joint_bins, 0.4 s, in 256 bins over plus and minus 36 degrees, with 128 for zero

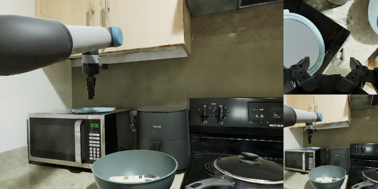R joints -171 -51 34 -81 -86 65, 742 276 364, 14 10 -99, -82 -55 -17, 85. Camera 11 -291 368, 92 39 0, 39 -92 -2

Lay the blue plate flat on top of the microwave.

done
